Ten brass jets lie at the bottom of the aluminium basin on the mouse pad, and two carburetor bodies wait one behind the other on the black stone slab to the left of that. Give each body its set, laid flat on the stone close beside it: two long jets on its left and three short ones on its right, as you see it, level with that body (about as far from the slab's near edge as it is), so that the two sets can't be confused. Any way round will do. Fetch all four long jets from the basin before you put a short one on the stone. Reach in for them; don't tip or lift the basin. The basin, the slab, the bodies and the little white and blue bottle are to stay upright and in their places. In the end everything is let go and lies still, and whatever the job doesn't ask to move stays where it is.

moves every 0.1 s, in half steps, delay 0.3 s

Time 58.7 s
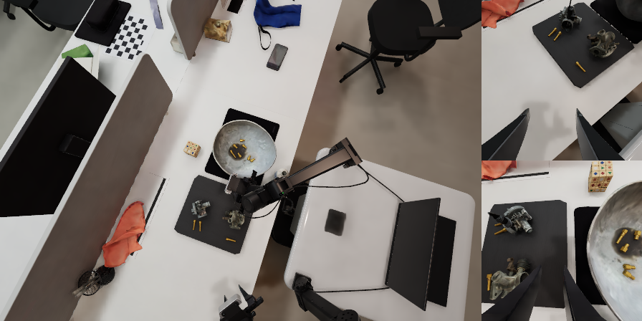C578 R497709266439578513534511593030 L495703171460575553581502559060

R503508549496500493500
R504506570495502491500
R503506547498502492500
R505514542498500492500
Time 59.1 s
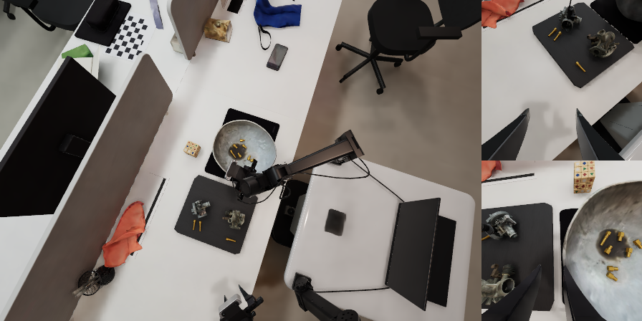C578 R497709277441580514537511592030 L495703171460575553581502559060

R505518549496498493500
R504518570496502493500
R500510544
R499530530496498495500
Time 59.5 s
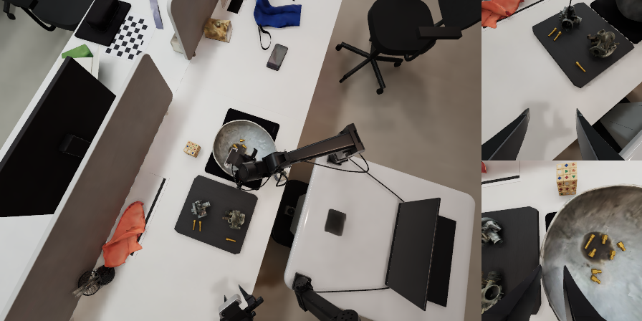C578 R498709288444582515541511591030 L495703171460575553581502559060

R499550530494496496500
R499562542494500496500
R496538527
R493536511
